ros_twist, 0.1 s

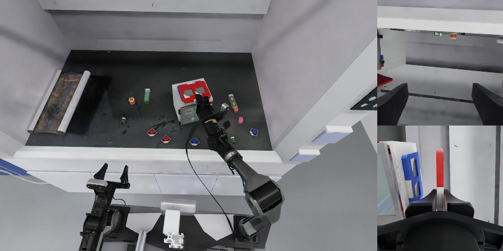R 470 -54 239, 93 36 -1, 2 -3 100, 9. L 187 282 90, 99 -8 -8, 7 100 -7, 86. Camera -86 -37 940, 51 2 -86, 6 -100 1

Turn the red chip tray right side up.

right_twist: {linear: {x: -0.002, y: 0.002, z: -0.040}, angular: {x: -0.06, y: -0.01, z: -0.03}}
right_gripper: {position: 0.000}
left_twist: {linear: {x: 0.000, y: 0.000, z: 0.000}, angular: {x: 0.00, y: 0.00, z: 0.00}}
left_gripper: {position: 0.086}
